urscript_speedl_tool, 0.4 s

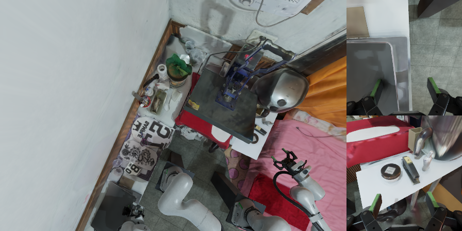R 745 1217 -219, -52 45 72, 80 -3 60, 91. L -281 1253 -636, -6 100 3, 90 7 -43, 91. Camera 1319, 0 100 4, 100 0 0

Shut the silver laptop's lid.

speedl(in_tool([0.013, 0.026, -0.059, 0.00, -0.01, 0.00]), a=5) # right
rq_move(0) # right
speedl(in_tool([0.000, 0.009, 0.056, -0.06, 0.00, 0.01]), a=5) # left
rq_move(0) # left
